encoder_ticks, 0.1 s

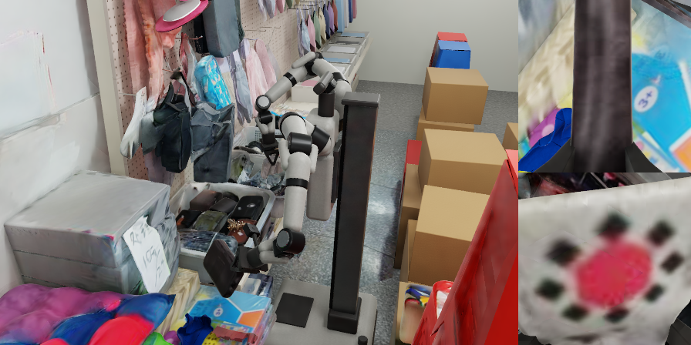R joints -102 54 -104 -118 -47 -59 -36, 233 -146 865, -10 -6 -99, -51 86 0, 51. L joints -34 103 -98 -62 35 -71 -3, 142 576 830, 71 -20 -67, -62 -63 -47, 21. Camera -287 1737 1750, 26 -86 -43, -96 -29 0
888,2665,869,710,1518,1371,1635,51,1656,3222,933,1344,2449,1236,2010,21

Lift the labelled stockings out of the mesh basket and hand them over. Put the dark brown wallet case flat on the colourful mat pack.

908,2618,906,697,1511,1353,1637,44,1730,3174,930,1418,2503,1195,2021,14
